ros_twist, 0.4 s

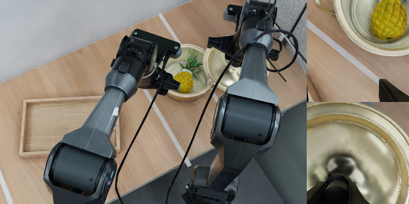R 244 -357 144, 11 -8 -99, -63 -78 0, 22. L 285 -130 139, 16 -17 -97, -74 -67 0, 68. Camera -113 48 979, 37 -18 -91, -43 -90 0

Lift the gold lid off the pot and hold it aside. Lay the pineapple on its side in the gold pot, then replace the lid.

right_twist: {linear: {x: 0.075, y: 0.105, z: -0.001}, angular: {x: 0.01, y: 0.00, z: 0.40}}
right_gripper: {position: 0.000}
left_twist: {linear: {x: -0.023, y: 0.098, z: 0.015}, angular: {x: 0.01, y: -0.02, z: 0.08}}
left_gripper: {position: 0.068}
